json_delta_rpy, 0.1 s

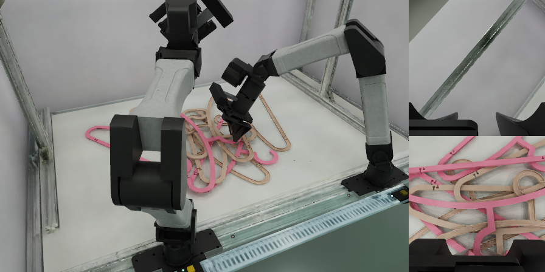R 299 -1 48, 12 47 -87, 98 -21 2, 33. L 344 177 415, 92 -35 17, -10 -64 -76, 68. Camera -414 422 629, 75 -33 -58, -41 -91 0

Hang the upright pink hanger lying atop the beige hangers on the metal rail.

{"right": {"position": {"x": 0.4, "y": 1.0, "z": -3.5}, "rotation": {"roll": 0.1, "pitch": -0.1, "yaw": 0.1}}, "left": {"grip": 0.93}}
